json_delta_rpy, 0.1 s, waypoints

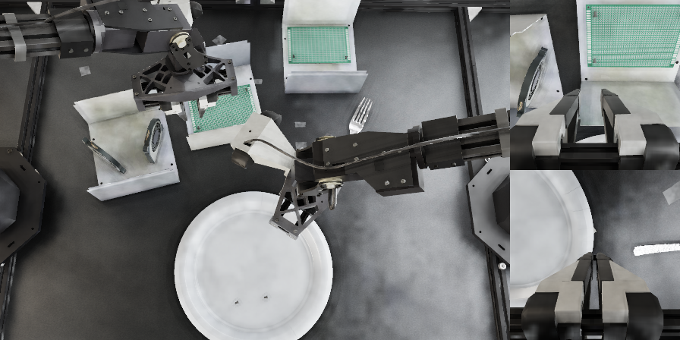R 8 -69 75, 4 4 -100, 84 -53 2, 3. L 150 109 83, -10 0 -99, 20 -98 -2, 20. Camera -161 11 788, 29 -1 -96, 0 -100 1

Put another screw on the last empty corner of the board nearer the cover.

{"right": {"position": {"x": 40.1, "y": -29.9, "z": 20.0}, "rotation": {"roll": 3.5, "pitch": -1.8, "yaw": -9.9}, "grip": 0.00}, "left": {"position": {"x": -20.0, "y": -10.1, "z": 50.0}, "rotation": {"roll": -0.3, "pitch": -1.2, "yaw": -5.6}, "grip": 0.31}}
